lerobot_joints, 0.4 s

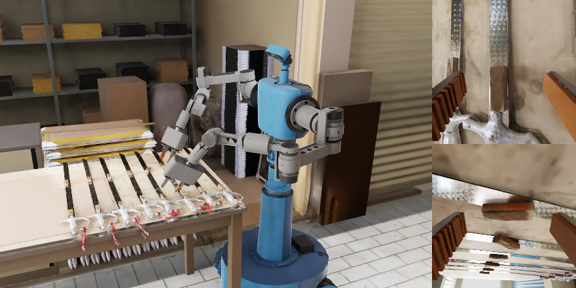R joints -9 65 -88 -122 -65 51, 529 -187 38, 50 16 -85, -31 95 -1, 59. L joints 2 70 -67 -85 51 49, 592 155 52, 45 -41 -79, -87 1 -50, 55. Camera 950 1673 806, -32 -88 -34, -94 35 0
{"right_j1.pos": -8.6, "right_j2.pos": 65.3, "right_j3.pos": -87.9, "right_j4.pos": -122.1, "right_j5.pos": -64.9, "right_j6.pos": 51.0, "right_grip.pos": 87, "left_j1.pos": 2.4, "left_j2.pos": 69.8, "left_j3.pos": -66.6, "left_j4.pos": -84.8, "left_j5.pos": 51.1, "left_j6.pos": 49.4, "left_grip.pos": 81}

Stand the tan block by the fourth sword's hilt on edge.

{"right_j1.pos": -8.3, "right_j2.pos": 65.9, "right_j3.pos": -86.4, "right_j4.pos": -121.0, "right_j5.pos": -64.2, "right_j6.pos": 49.1, "right_grip.pos": 85, "left_j1.pos": 4.1, "left_j2.pos": 66.9, "left_j3.pos": -65.9, "left_j4.pos": -90.7, "left_j5.pos": 44.8, "left_j6.pos": 39.9, "left_grip.pos": 80}
